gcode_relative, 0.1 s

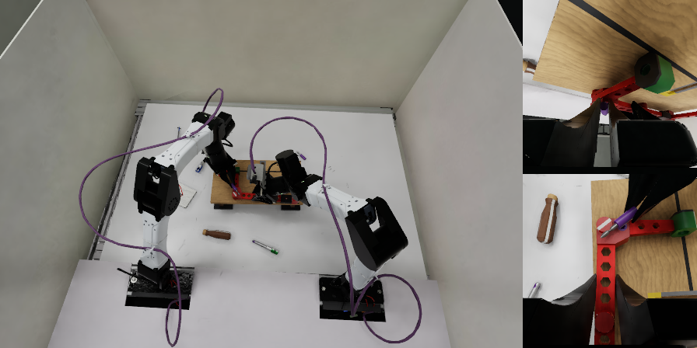R 278 21 99, 1 86 -50, 100 -2 -1, 22. L 318 104 109, -20 -16 -97, 62 -78 0, 9. Camera -108 -23 984, 47 2 -88, 5 -100 0

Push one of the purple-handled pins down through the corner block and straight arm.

T1 G91 G1 X0.0 Y0.0 Z0.0 A0.0 B0.0 C0.0 S10.1
T2 G91 G1 X0.1 Y0.0 Z1.1 A0.0 B0.0 C0.0 S0.0
